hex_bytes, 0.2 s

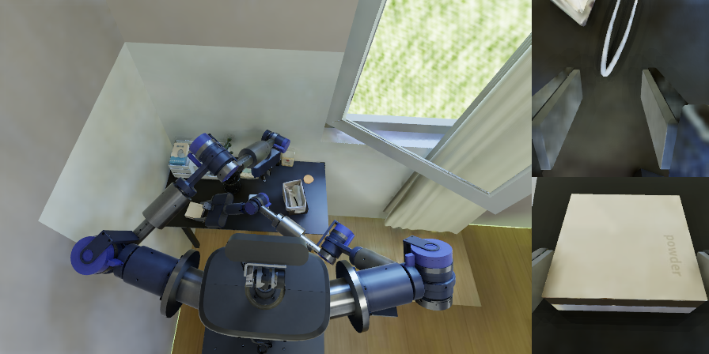R -300 1270 552, -80 57 20, 24 0 97, 75. L 4 1252 737, -1 100 1, 75 0 66, 34. Camera 1301, 0 86 50, 100 0 0

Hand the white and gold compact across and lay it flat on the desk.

7FE7F681180080080048F800800800800800800A43
